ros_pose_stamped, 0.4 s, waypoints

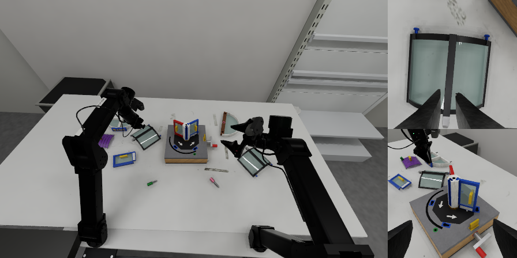R 326 -177 253, 50 77 -39, 84 -55 -1, 87. L 471 245 106, 19 -18 -96, -61 -79 3, 16. Camera -59 -33 739, 64 -1 -77, 2 -100 3
right_pose: {position: {x: 0.3258, y: -0.1769, z: 0.2535}, orientation: {x: -0.735, y: -0.395, z: -0.483, w: 0.267}}
right_gripper: {position: 0.0868}
left_pose: {position: {x: 0.4705, y: 0.2448, z: 0.1063}, orientation: {x: 0.939, y: -0.317, z: 0.122, w: 0.055}}
left_gripper: {position: 0.0163}

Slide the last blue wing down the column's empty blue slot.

right_pose: {position: {x: 0.3261, y: -0.1770, z: 0.2532}, orientation: {x: -0.735, y: -0.395, z: -0.482, w: 0.266}}
right_gripper: {position: 0.0878}
left_pose: {position: {x: 0.4445, y: 0.2666, z: 0.1240}, orientation: {x: 0.987, y: -0.087, z: 0.102, w: 0.089}}
left_gripper: {position: 0.0152}
